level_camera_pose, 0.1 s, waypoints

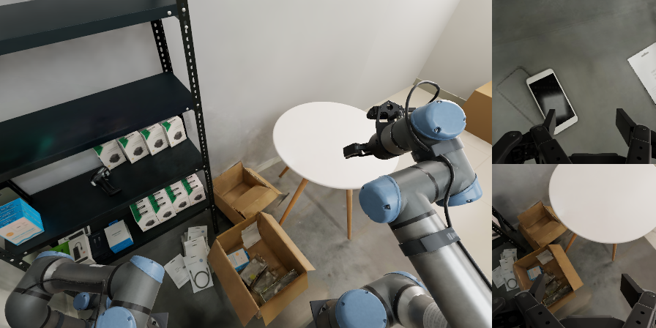R 347 552 515, -2 86 52, 100 0 5, 88. L -748 1571 402, 12 90 41, 95 -22 21, 72. Camera 1759, -1 75 66, 100 1 0
R587638379498586552600500505088 L313893351512590541595478521072

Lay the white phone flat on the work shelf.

L305915353493592538590489542072
